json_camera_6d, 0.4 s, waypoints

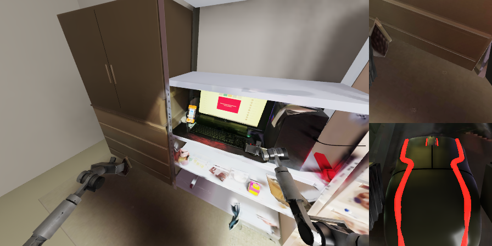R 487 176 868, 36 9 93, 90 23 -37, 63. L -437 272 840, 1 12 99, 100 3 -1, 72. Base. Camera 630, 0 -86 -50
{"right": {"position": [0.487, 0.176, 0.868], "rotation": [0.241, -0.970, -0.003, 0.901, 0.225, -0.370], "gripper": 0.063}, "left": {"position": [-0.437, 0.272, 0.840], "rotation": [0.027, -0.992, 0.122, 1.000, 0.026, -0.014], "gripper": 0.072}, "base": [0.000, 0.000, 0.000]}

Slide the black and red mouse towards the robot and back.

{"right": {"position": [0.492, 0.171, 0.876], "rotation": [0.248, -0.969, -0.005, 0.895, 0.231, -0.381], "gripper": 0.060}, "left": {"position": [-0.436, 0.271, 0.840], "rotation": [0.027, -0.992, 0.122, 1.000, 0.025, -0.015], "gripper": 0.072}, "base": [0.000, 0.000, 0.000]}
